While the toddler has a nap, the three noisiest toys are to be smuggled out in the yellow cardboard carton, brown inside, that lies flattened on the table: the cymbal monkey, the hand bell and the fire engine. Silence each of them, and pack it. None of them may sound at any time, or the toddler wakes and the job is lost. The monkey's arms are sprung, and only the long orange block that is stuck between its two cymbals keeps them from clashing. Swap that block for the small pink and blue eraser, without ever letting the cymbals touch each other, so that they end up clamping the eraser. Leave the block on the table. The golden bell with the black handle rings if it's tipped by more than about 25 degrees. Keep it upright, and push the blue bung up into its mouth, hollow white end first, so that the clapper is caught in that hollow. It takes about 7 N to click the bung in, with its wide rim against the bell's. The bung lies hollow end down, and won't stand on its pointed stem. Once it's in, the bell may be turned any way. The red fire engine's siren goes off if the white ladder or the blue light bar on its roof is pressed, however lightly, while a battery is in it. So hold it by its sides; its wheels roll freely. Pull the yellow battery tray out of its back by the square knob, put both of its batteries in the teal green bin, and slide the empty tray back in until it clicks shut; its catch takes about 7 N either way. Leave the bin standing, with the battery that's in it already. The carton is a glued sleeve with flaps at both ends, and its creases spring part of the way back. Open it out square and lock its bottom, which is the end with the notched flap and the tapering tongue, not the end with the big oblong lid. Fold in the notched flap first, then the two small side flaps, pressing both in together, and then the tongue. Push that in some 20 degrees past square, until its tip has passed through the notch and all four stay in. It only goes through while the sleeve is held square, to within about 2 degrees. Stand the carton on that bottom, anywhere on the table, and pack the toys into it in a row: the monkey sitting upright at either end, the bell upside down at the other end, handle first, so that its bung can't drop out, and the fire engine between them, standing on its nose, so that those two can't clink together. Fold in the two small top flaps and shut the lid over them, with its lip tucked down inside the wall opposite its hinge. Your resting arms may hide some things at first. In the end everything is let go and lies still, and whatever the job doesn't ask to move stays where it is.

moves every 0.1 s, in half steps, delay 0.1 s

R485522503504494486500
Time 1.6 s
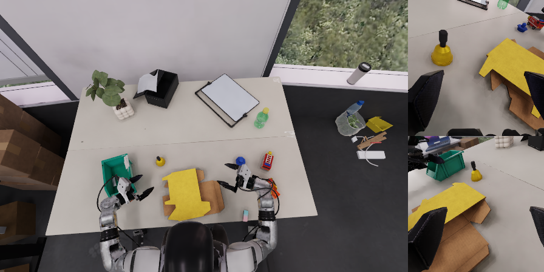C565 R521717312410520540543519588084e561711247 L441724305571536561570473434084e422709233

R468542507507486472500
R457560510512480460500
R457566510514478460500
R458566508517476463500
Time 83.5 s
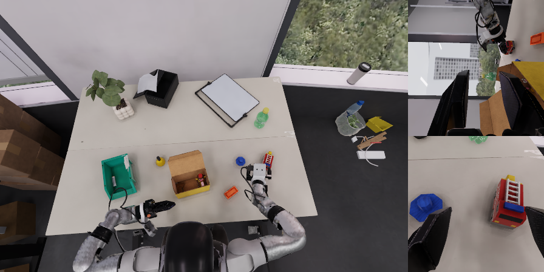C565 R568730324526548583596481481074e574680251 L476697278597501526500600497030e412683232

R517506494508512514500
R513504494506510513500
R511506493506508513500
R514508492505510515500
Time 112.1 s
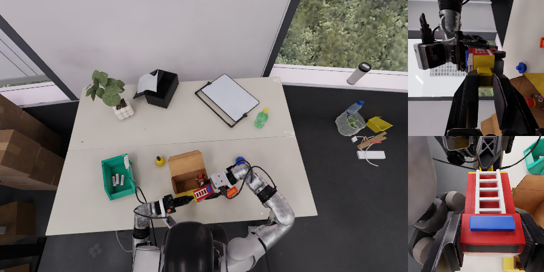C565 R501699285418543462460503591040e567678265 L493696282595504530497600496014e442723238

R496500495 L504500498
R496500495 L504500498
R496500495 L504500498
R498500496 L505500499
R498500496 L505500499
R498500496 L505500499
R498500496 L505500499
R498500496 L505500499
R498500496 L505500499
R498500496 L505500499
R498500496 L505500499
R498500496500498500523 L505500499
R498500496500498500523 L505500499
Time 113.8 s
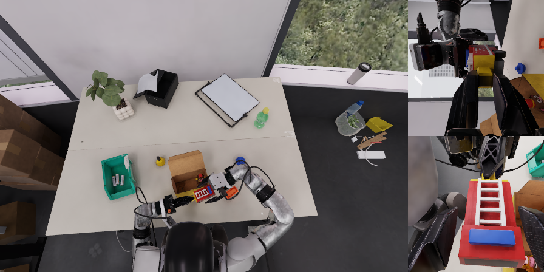C565 R499699284419542460457502590061e566679265 L493697282595505529496600496014e442723238

R503502502
R527494518498512499500
R550484534498522499500
R550482534500520500500
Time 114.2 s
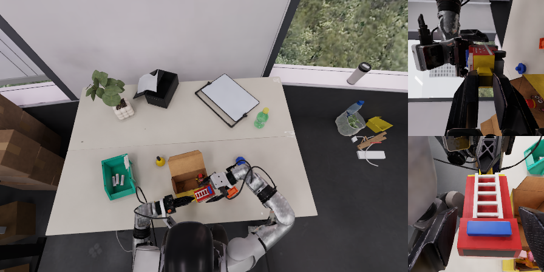C565 R502698286417543464461503592061e567678264 L493697282596505529496600496014e442723238

R550476534501520503500 L493496505490508494490
R555476537501524503500 L483494509479516488490
R552478535501522503500 L483494509476516486490
R527486518501510503500 L481492509470514485490
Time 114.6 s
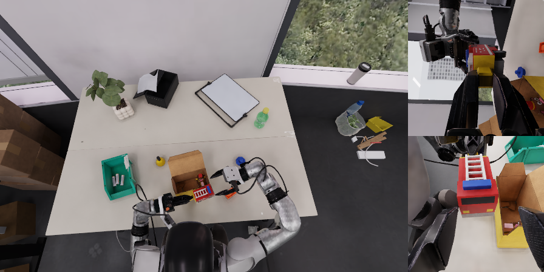C565 R512695292413544476475503597061e570675260 L492696283597503524499600490014e440722240

R508492507 L480488511465516484490
R502496501 L478486515456514488490
L478484517454512492490
L483486518451506497490
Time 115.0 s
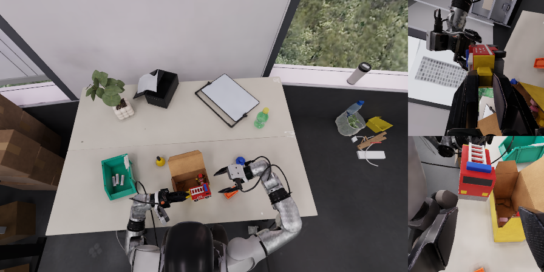C565 R514694294412543478477503597061e570675260 L488694285599500516505595469014e435719242

L484484519452504500490
L489486519451500504490
L492484518454498508490
L494486518454494510490
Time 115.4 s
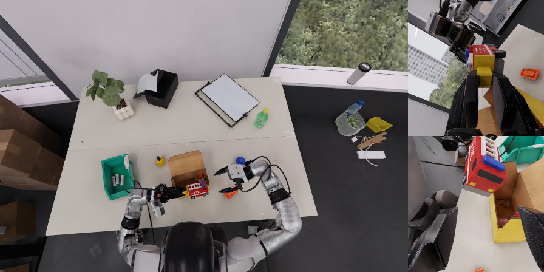C565 R514694294412543478477503597061e570675260 L486692288599506513503582443014e430714245

Re501488498 L495486520455490513490
Re501488498 L497488521458488517490
L499490522458488520490
R502506501 L499492522458486520490
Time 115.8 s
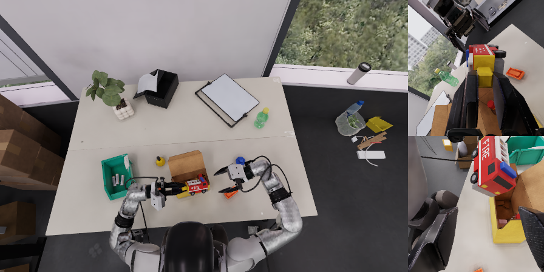C565 R514693294412543478476502597061e570673260 L486690291597519515499565424014e425707249

L499494522459484522490
L499498522461482523490
L499500522464482525490
L499504522465480528490
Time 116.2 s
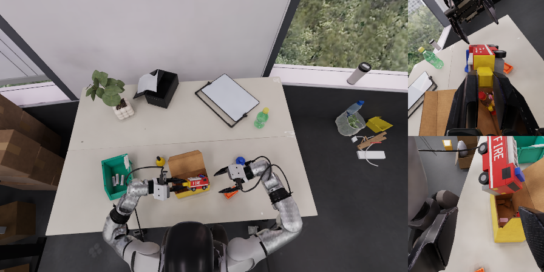C565 R514694294412543478477503597061e570674260 L487689294592536516498545411014e422698256

L498502524467478529490
L496506523467478532490
L493508524467478532490
L490510524468476535490
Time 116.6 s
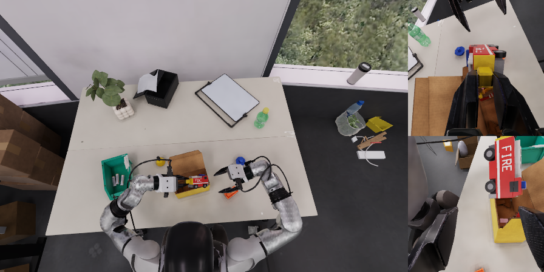C565 R514694294412543478477503597061e570673260 L488690297582556515499529404014e423688264

L490508524470478536490
L491510523472480537490
L491510523473480535490
L486512524473478538490
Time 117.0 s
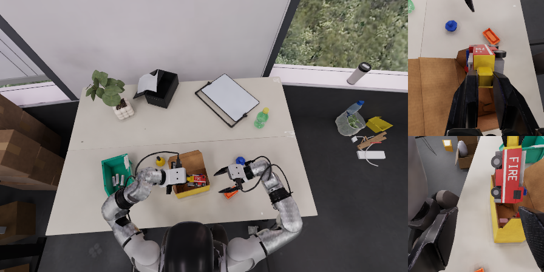C565 R514694294412543478477503597061e570673260 L488692299565575511503512401014e428677271

L487508522476480537490
Re499488497 L487504522476480537490
Re499488497 L489504519476480537490
L487506518476478537490
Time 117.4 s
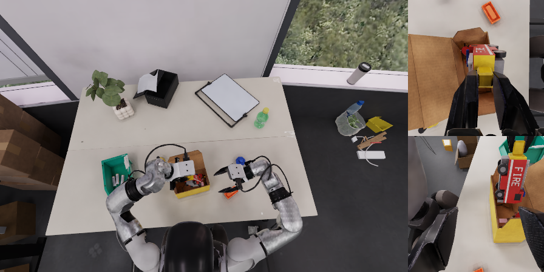C565 R514693294412543478477502597061e570673260 L487694301544590504509499400014e436667276

R499506497 L485506517479478536490
L488502516480480535490e558440499
L488500516482478536490e565442496
L492498509485484521490
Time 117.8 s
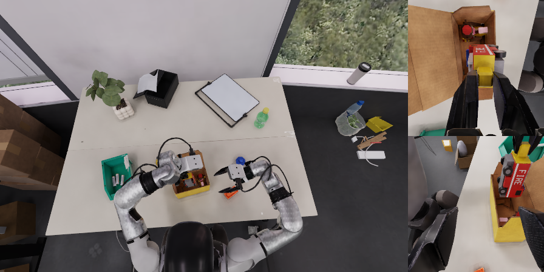C565 R514694294412543478477503597061e570672260 L486696303520598495520491402014e446658278

L492498509493490508490
L495490509499494497490
L504486505
L503484506503496495490
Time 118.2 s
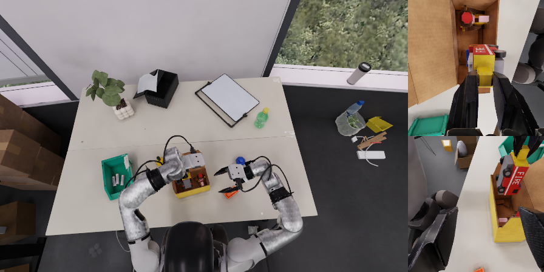C565 R514694294412543478477503597061e570672260 L485697303512599490525487404014e450654277

L506484506503498495490
L504486505503498495490
L502490504
L501494503
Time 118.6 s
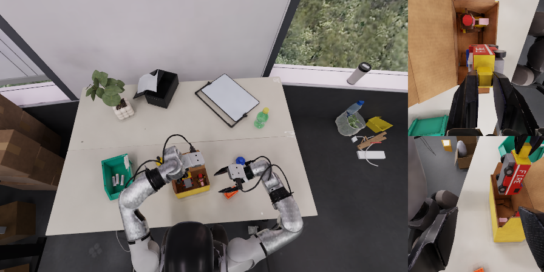C565 R514694294412543478477503597061e570672260 L485696304514598490526486404014e450654277

L501496503
hold
hold
hold
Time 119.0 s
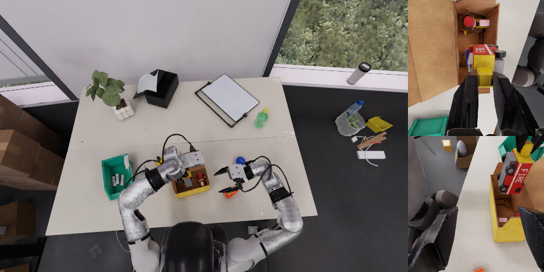C565 R514694294412543478477503597061e570672260 L485695304515598491526487404014e450654277

hold
L497530501
L494558503
L495580501
L498578499500502500490
L505576499
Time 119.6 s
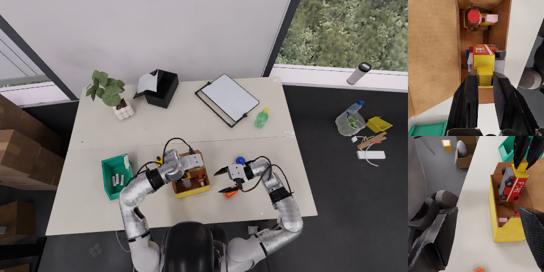C565 R514694294412543478477503597061e570672260 L484706305514599491527487404014e448661279

L510568499
L510548499e501524505
L512536500e505514503
L513536498498504499490
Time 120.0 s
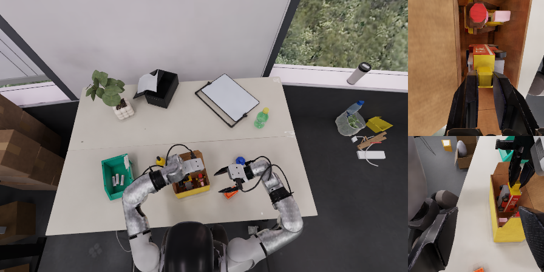C565 R514694294412543478477503597061e570672260 L485716305514599492526488404014e448668281

L514538499
L513532498
L510526499
L506518497
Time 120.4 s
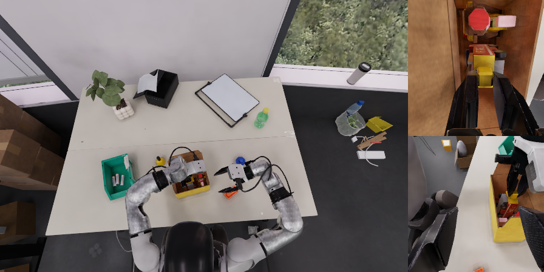C565 R514694294412543478477503597061e570672260 L487722305514599491525487404014e449671282

L506516497
L508514498
L508512498
L508512498
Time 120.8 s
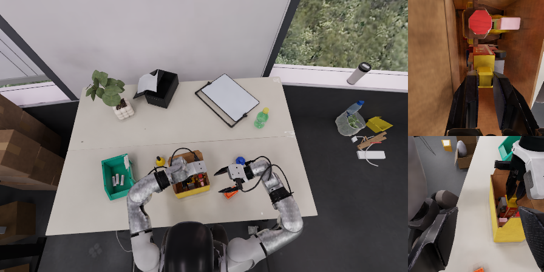C565 R514694294412543478477503597061e570672260 L487724305514599490525487404014e450673282

L508514498
L506512497
L504508498
L504504498
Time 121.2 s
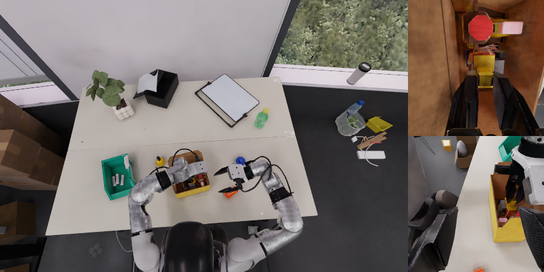C565 R514694294412543478477503597061e570672260 L488726305514599490525487404014e451674283

L502504497
L502504497
L502502497
hold
hold
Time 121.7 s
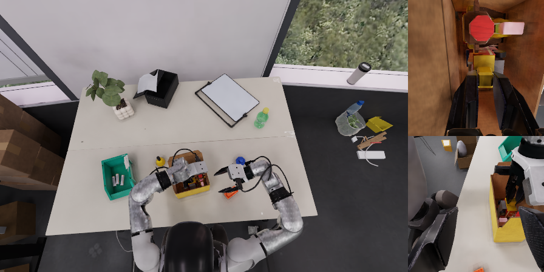C565 R514694294412543478477503597061e570672260 L488726305514599491525487404014e451674283

L501502498500500500514
L500500500500500500511
L500500500500500500508
hold
hold
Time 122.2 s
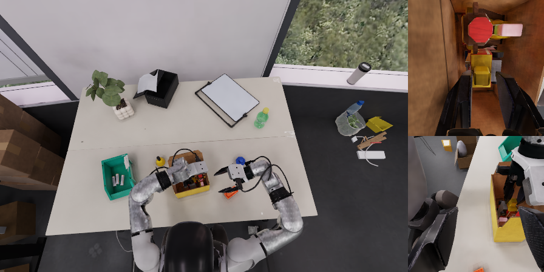C565 R514694294412543478477503597061e570672260 L489726305515598490525487404023e451674283

hold
L500456500
L500412500
L499380497
L497380494
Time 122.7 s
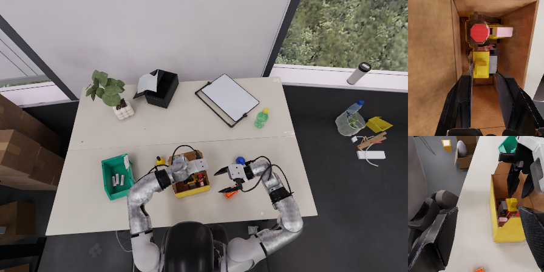C565 R514694294412543478477503597061e570672260 L489716306514599493524490403023e452668282

L496426495496496500500
L494472499496496500500
L496500500
L496500502
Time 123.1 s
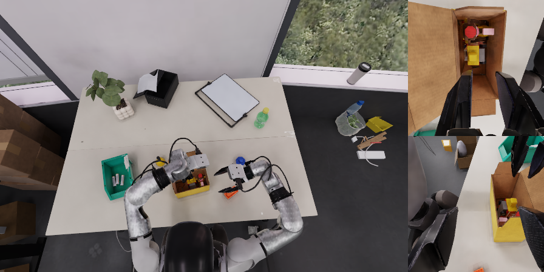C565 R514694294412543478477503597061e570672260 L489704305514599491524488404023e453658280

L496500502
hold
hold
hold
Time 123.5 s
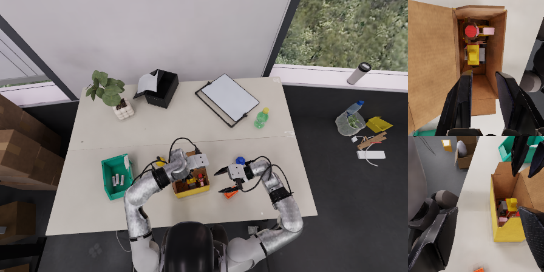C565 R514694294412543478477503597061e570672259 L489704305514599491524488404023e452658279

hold
R507514516499516495480 L476500505506500485524
R512530530497530489480 L456498509510500471524
R522546541494540483489 L439494509516496461514
R525554545491540481500 L447490504520498461500
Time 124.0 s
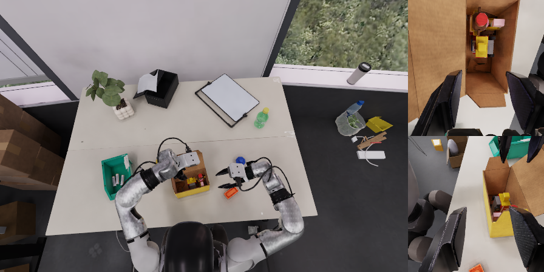C565 R515696298412545488488504599042e570671258 L481705307524597495528489405046e443661277

R531556546489540480500 L443486506520490465500
R536556546489540480500 L442484508518484469500
R527542532492528486500 L466486506512488479500
R532544533490528485500 L470496512508484482500
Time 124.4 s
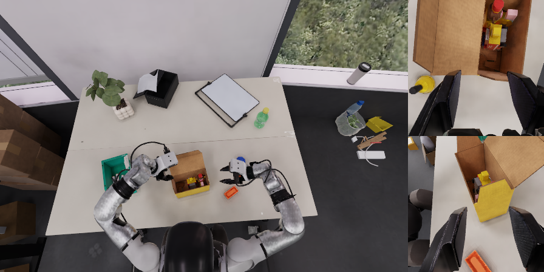C565 R519704305416554505511509599042e571672258 L468704309541591508536492407047e427666269

R537548536490530482500 L460504525505476484500
R529538529492524486500 L465506521503480488500
R534536529492526486500 L471512529505478487500
R539540532491530483500 L468526539505472487500
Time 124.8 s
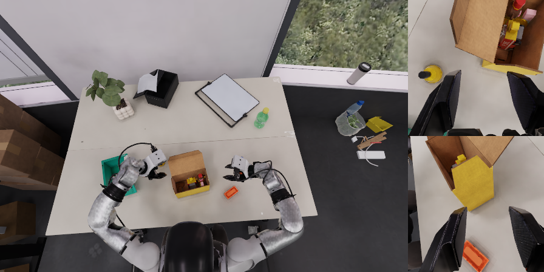C565 R524710310422561515528513595042e570672259 L461706312546587516547491412047e423668265

R532536525492524486500 L474520533504476489500
R535536527493526484500 L479524536510476487500
R542540531494532483500 L481534540514472485500
R550548536492540479500 L477546542520466482500
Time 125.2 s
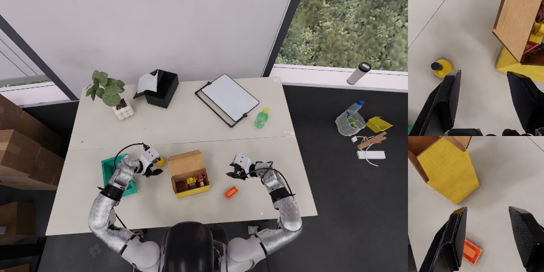C565 R529716315430567524544514589042e570673260 L455712318547585526561490421047e422672263

R553548536492540479500 L479538543526466480500
R553548536491542481500 L483532537530468480500
R554544534492542482500 L488522537533470482500
R535528523494528487500 L494506526525480489500
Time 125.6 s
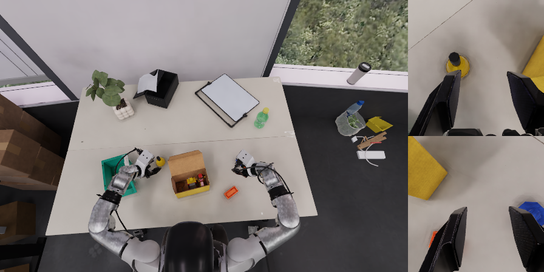C565 R538725322446577535565511575042e569674262 L449724324545577545576493436047e419679260

R536526518495524488500 L500498521523484488500
R533526519496524486500 L495502516522484490500
R533528519496524486500 L495508513520482489500
R522522510496516491500 L501496514518488492500e496522486
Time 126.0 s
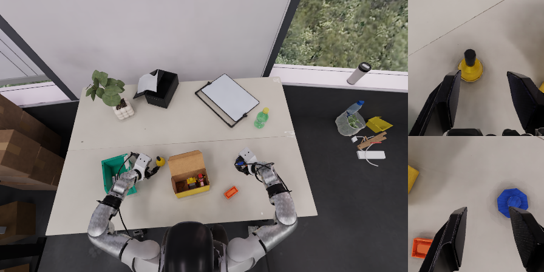C565 R544729326458581541577507564042e568676264 L446728326542569559583497445047e418683256

R520516509497514494500 L501494510516490493500e497520489
R518514508497514494500 L502494508516492493500
R518516508497514494500 L498492511515492495500
R517514507497512494500 L501494510513492494500
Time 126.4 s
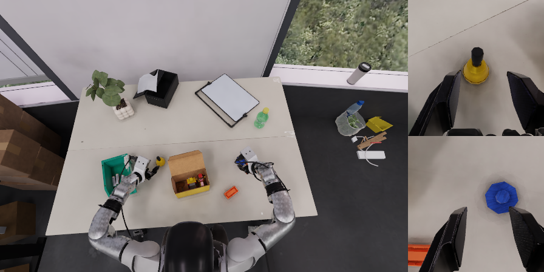C565 R547732327465583543582505557042e566677265 L445729327540563567587497451047e417686254

R516512509500510493500 L503496506510492494500
R514512508498510492500 L501498505510492494500
R514512508499510495500 L502498504510494494500
R510510506498508496500 L504496505507496495500
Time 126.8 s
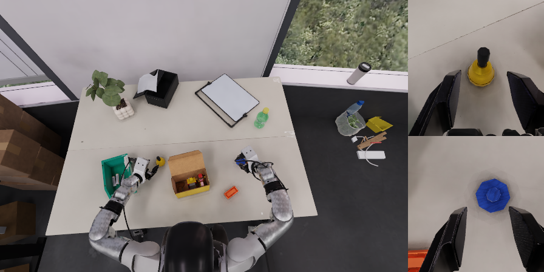C565 R549734329471585545586502551042e566678266 L444730328537559572589499455047e417688253

R508504502 L505492503506498497500
R504504500 L505492503
L506492501
L504494500
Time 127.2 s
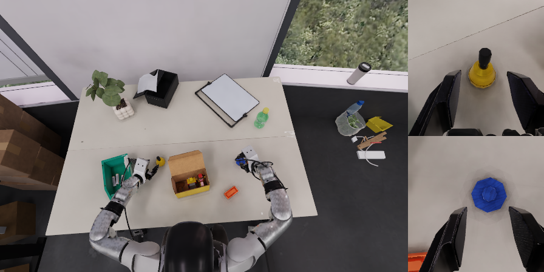C565 R550735329473585545587502549042e565678267 L444731328536557573590499456047e417689253

L504494500
L504496500
L503496502
hold
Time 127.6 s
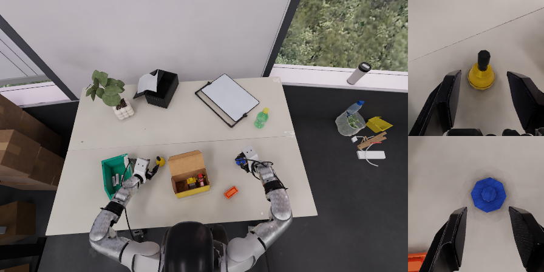C565 R550735329473585545587502549042e565678267 L445730328537557574590499456047e417689253

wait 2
R498512508 L508510514
R495522516 L513518526
R494526518 L511520529
R505522515 L500522523
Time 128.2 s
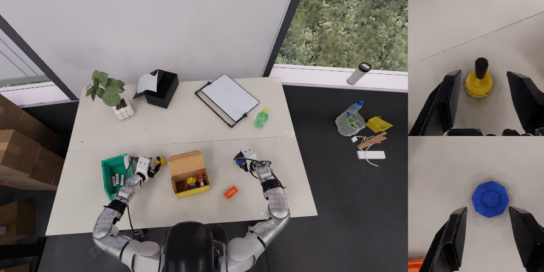C565 R549737331473585545587502549042e563680269 L447731332537555575590498456047e419691255

R505520512 L503518518
R501518510 L506516517
R503516506 L504512514
R503514506 L504510514
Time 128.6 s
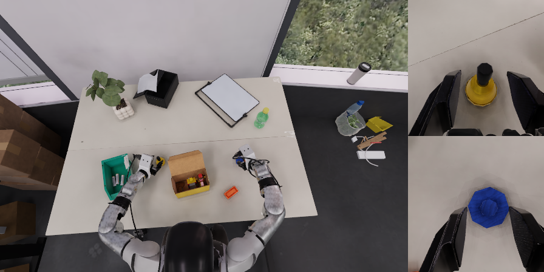C565 R548740333473585545587502549042e561682271 L448734335537556574590498457047e421694258

R503514506 L504510514
R502510504 L504508509
R505508503 L502506508
R502510501 L503504506
